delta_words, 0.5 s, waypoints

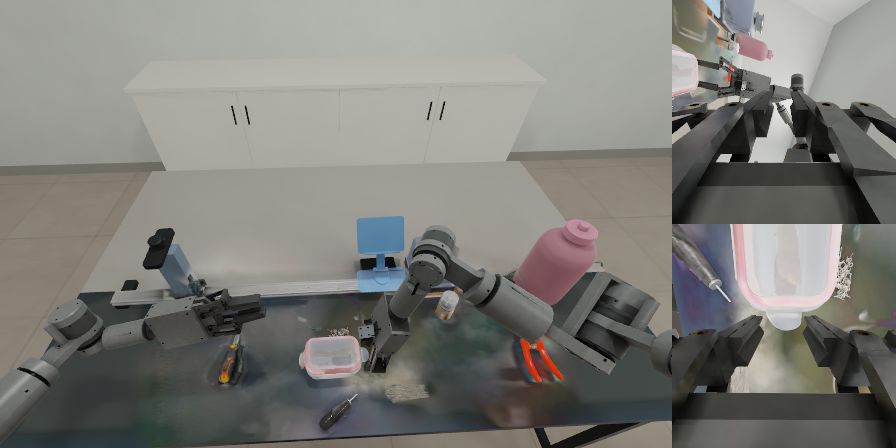R 75 771 314, -22 98 -1, -6 -1 100, 46. L -163 575 330, 98 -18 12, -21 -94 26, 20. Base. Camera 818, 0 71 70, 100 0 0

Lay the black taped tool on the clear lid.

R right 2 up 18 near 5 ccw 1 close 3 L tipaway 0 open 2 B500500500
